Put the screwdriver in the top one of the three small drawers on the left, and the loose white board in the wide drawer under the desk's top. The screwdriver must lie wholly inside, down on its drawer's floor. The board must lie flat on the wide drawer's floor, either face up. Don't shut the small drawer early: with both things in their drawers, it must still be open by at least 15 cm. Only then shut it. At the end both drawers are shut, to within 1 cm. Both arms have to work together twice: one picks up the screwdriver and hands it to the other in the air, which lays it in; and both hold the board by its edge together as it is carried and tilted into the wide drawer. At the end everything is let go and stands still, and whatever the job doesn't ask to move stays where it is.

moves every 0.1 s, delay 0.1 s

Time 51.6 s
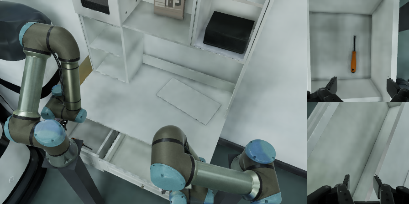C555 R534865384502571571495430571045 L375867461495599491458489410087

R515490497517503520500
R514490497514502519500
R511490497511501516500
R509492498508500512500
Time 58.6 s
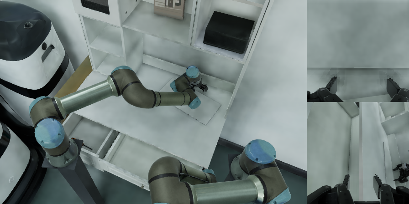C555 R542859382486547587523416549045 L583875541527590534422500562087

L500502500
L499503500
L500503500
hold
L500501501
L500501500
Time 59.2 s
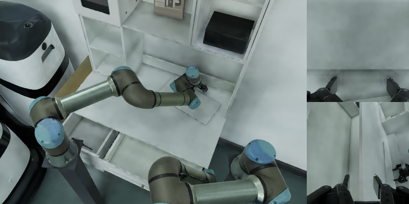C555 R542859382486547587523416549045 L583875541527590534422500562087

L500502500
hold
L500502500
hold
L500501501
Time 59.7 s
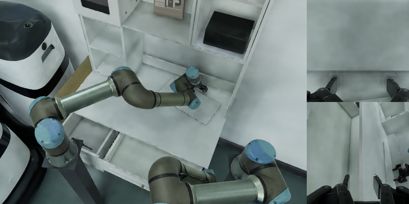C555 R542859382486547587523416549045 L583876541527590534422500562087

L500501501
hold
L500502500
hold
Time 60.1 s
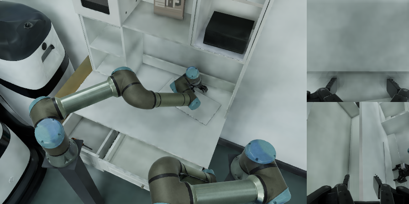C555 R542859382486547587523416549045 L583876541527590534422500562087

L500502500
hold
L500502500
L500500500
hold
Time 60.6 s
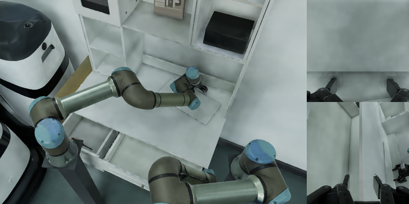C555 R542859382486547587523416549045 L583877541527590535422500562087

hold
L500499500
L500498499
L500497499
L500497499
L501497500
L499498498
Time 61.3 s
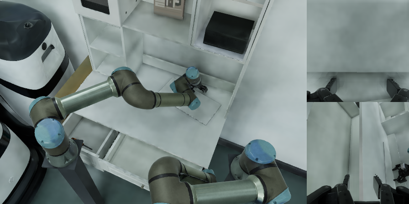C555 R542859382486547587523416549045 L583877541527590534422500562087

L495498494
L493498491
L496498493
L500498497
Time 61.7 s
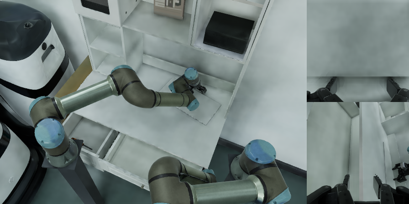C555 R542859382486547587523416549045 L580877539527590534422500562087

L501498500
L501498500
L501498500
L501498500
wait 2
L498500497
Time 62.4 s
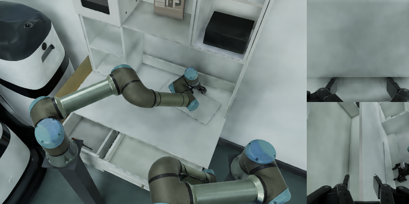C555 R542859382486547587523416549045 L581876539527590534422500562087

L495500493
L492500489500499500500
L490499488
L489500487500498500500
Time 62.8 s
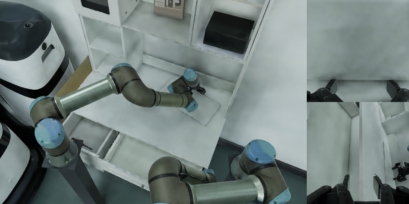C555 R542859382486547587523416549045 L578876536527590535421500561087

L489500487
L490500487
L490500487500499500500
L490501487
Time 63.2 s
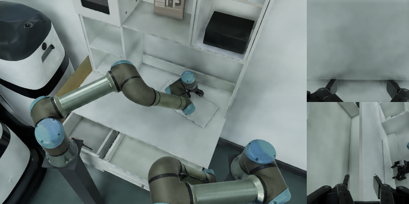C555 R542859382486547587523416549045 L575876532527590535420500561087

L490501487
L490500487500499500500
L489500487
L493500491
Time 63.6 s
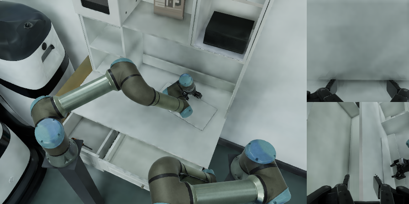C555 R542859382486547587523416549045 L571876527526590535420500559087

L493501491500499500500
L493500490
L490500487500498500500
L490500487
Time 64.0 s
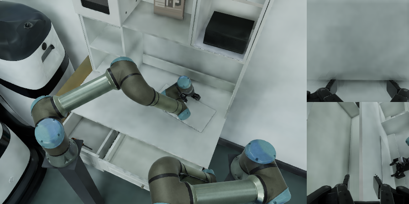C555 R542859382486547587523416549045 L567876523526590536419500558087

L490501487
L493501491
L493500491500499500500
L492500490
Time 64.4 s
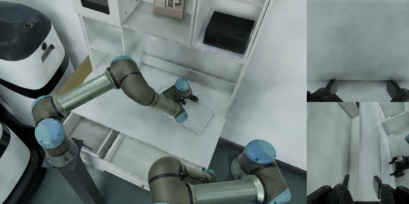C555 R542859382486547587523416549045 L564876520525590536418500558087

L490500486500498500500
L490500487
L490500487
L493500491
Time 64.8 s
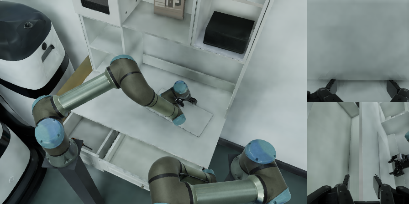C555 R542859382486547587523416549045 L561876515525590536417500556087

L494501490500499501500
L493500489
L490501486500498500500
L490500487
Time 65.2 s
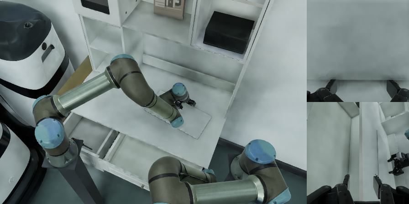C555 R542859382486547587523416549045 L558876511524590537417500555087

L491501487
L494500491
L493500491500499500500
L493500490
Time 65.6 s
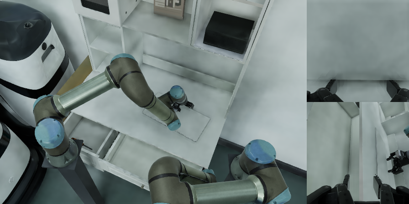C555 R542859382486547587523416549045 L555876507524590537416500554087

L490500486500498500500
L491501486
L490500486
L494500491
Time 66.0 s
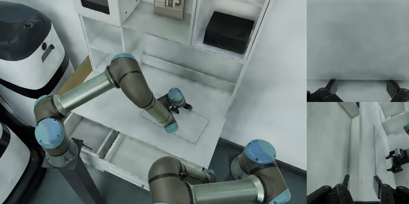C555 R542859382486547587523416549045 L552876503523590537415500553087

L494500490500499500500
L494500489
L491501486500498500500
L491501486
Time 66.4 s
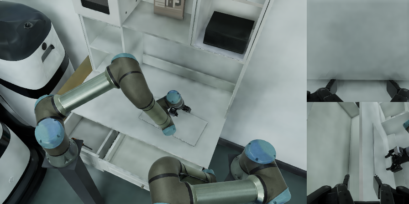C555 R542859382486547587523416549045 L549876498523590538415500552087

L491501486
L493500490
L494500491500499501500
L493500490
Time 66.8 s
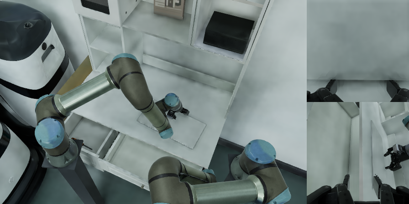C555 R542859382486547587523416549045 L546876495523590538414500551087

L491500486500498500500
L491500486
L491500486
L494501490
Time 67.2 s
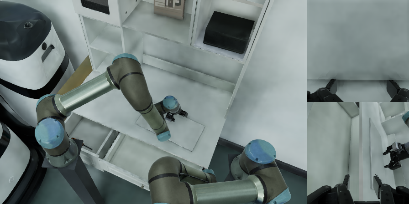C555 R542859382486547587523416549045 L543876490522590538413500550087

L494501490499499500500
L494500489
L491500485500498501500
L492500485
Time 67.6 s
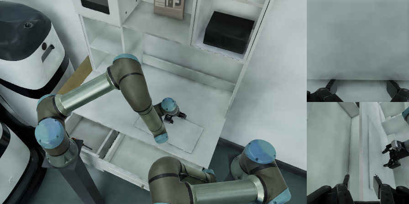C555 R542859382486547587523416549045 L540876486521590538413500549087

L492501486
L494501491
L494501490500499500500
L494500489
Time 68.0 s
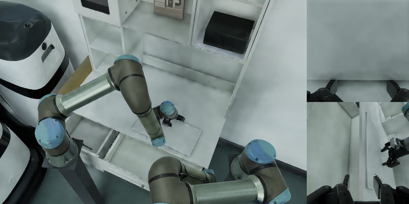C555 R542859382486547587523416549045 L538876482520590539412499548087

L492500485
L492500486500499500500
L491500486
L494500490
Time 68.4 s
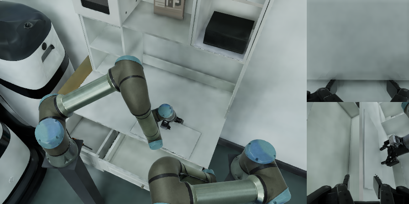C555 R542859382486547587523416549045 L535876477520590539411499546087

L494500490500499500500
L494501489
L492501485500498500500
L492500486
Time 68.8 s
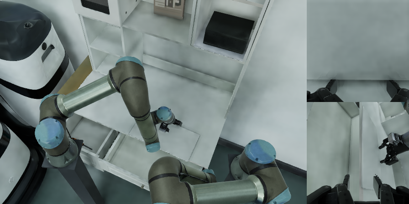C555 R542859382486547587523416549045 L532876472519590539411499545087

L492500486
L495500490
L495501490500499500500
L494500489
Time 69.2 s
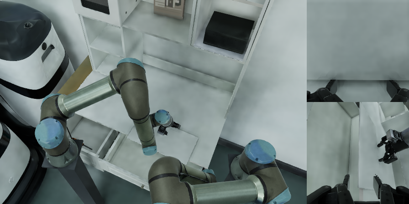C555 R542859382486547587523416549045 L530876468519590540410499544087

L492500485
L492500485500499500500
L493500485
L495501490
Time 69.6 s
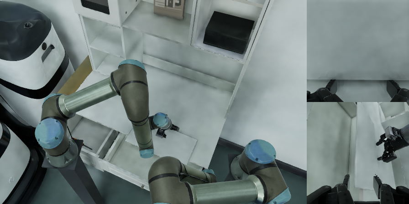C555 R542859382486547587523416549045 L527876463519590540410500543087

L498500495
hold
L500495503
L501489505
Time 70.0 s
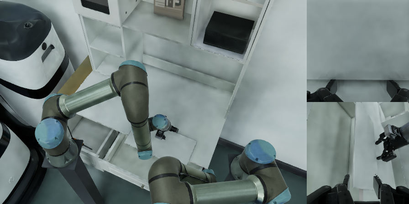C555 R542859382486547587523416549045 L527876462519590540410500543087

L502467506
L501450505
L500436501499499500460
L498436498499499500460
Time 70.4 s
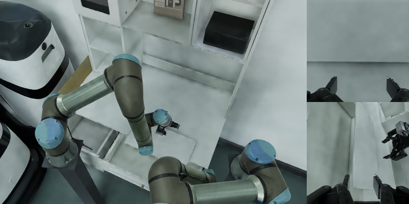C555 R542859382486547587523416549045 L527860463519590540410499543087

L493439487500499500460
L490443477500500500476
L492466481500500500492
L497485492
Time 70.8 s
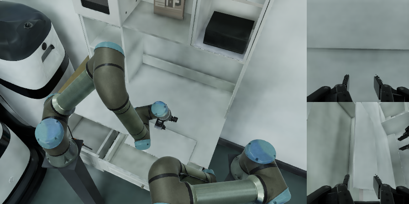C555 R542859382486547587523416549045 L524840458519590540409500543046

hold
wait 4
L496506492501502503500
L486519472503509511500
L471533447506518521500
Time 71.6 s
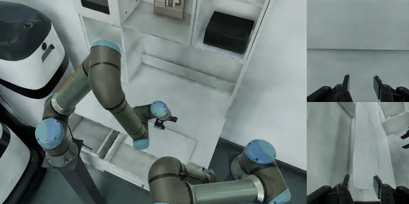C555 R542859382486547587523416549045 L524841456517590540410498544046

L455541431510526531500
L443538430514531535500
L438530439517534536500
L441519455517532532500
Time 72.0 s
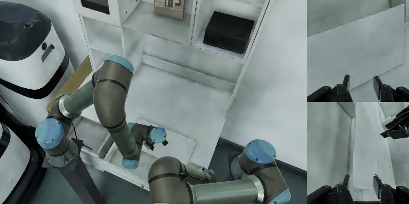C555 R542859382486547587523416549045 L507854433498586550436460566046

L452509470516527526500
L469503484511518517500
L486500494505509508500
L497500499501502502500
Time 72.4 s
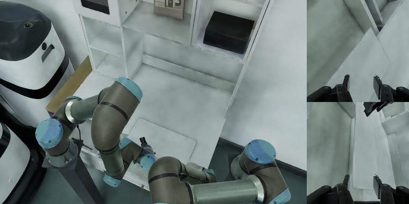C555 R542859382486547587523416549045 L490858423493574567474434570046

hold
hold
hold
hold
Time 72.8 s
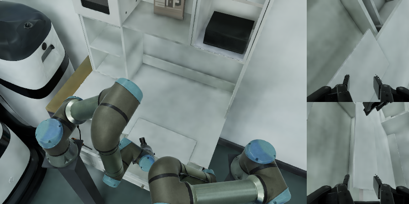C555 R542859382486547587523416549045 L490858423493574567474434570046

L493508497505507506500
L478522493515523519500
L467532492525537531500
L471526496524534529500
L485512500513518516500
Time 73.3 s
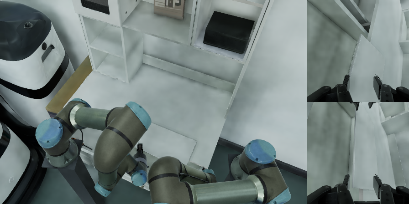C555 R542859382486547587523416549045 L481866421501554584518417553046

L497503500503505504500
hold
hold
hold
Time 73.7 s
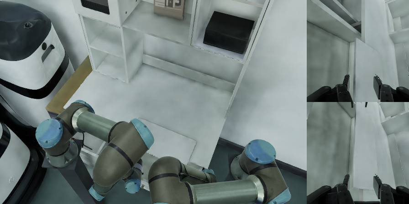C555 R542859382486547587523416549045 L481867421503552586523416550046

hold
R497502502
R489506507
R479511514499500500500
R471515522
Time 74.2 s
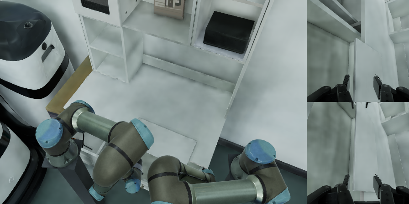C555 R538861384486547587523416549045 L481867421503551586523416550046

R468515529
R468514534
R473511534
R479508530
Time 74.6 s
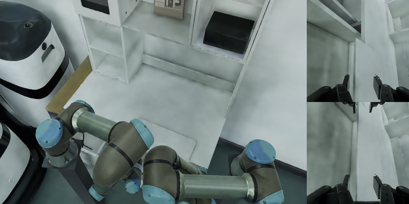C555 R527866396486548587523417550045 L481867421503551586523416550046

R488505520501500500500
R495503510
R499502502
hold
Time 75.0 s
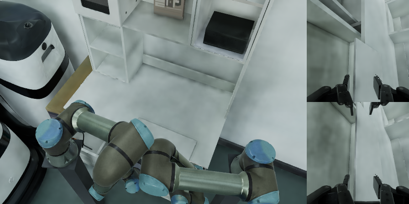C555 R524867401486547587524416549045 L481867421503551586523416550046

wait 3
R500504504 L500504504
R499509508 L500509508
R499511510 L499511510
R501510510 L502510510
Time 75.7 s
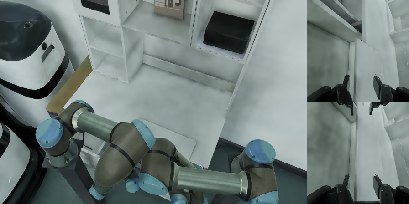C555 R523869403486547587524416549045 L480869424503551586523416549046

R504509511 L504509511
R506509513 L506509513
R506509513 L506509513
R505508511 L505508511
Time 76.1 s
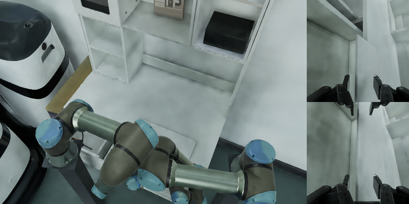C555 R525872408486547587524416549045 L482872428503551586523416549046

R505509511 L505509511
R505509512 L505509512
R504506509 L504507509
R502500506 L503500505
